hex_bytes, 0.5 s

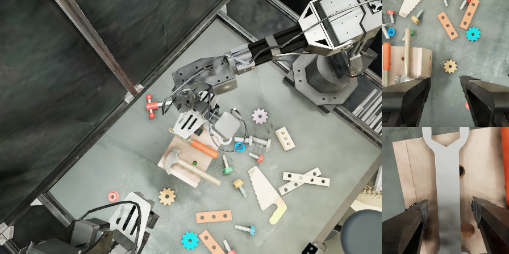R 39 667 129, 27 94 -21, -59 -1 -81, 39. L -78 501 -104, 37 93 -3, -44 14 -89, 34. Camera 807, 0 98 18, 100 0 0

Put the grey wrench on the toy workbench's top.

92669A4FF80D8077FB45A8008008008008008005BD
